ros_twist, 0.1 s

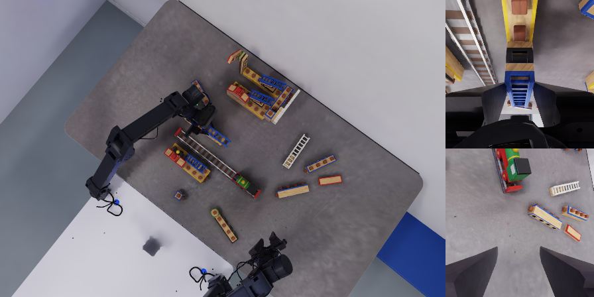R 272 -329 184, 55 22 -80, 83 -25 50, 52. L 467 99 85, 2 -67 -75, 100 3 0, 31. Camera 296 -116 1526, 10 9 -99, 61 -79 -1

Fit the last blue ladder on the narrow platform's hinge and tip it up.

right_twist: {linear: {x: 0.000, y: 0.000, z: 0.000}, angular: {x: 0.00, y: 0.00, z: 0.00}}
right_gripper: {position: 0.052}
left_twist: {linear: {x: -0.002, y: 0.019, z: 0.013}, angular: {x: -0.56, y: -0.03, z: 0.00}}
left_gripper: {position: 0.000}
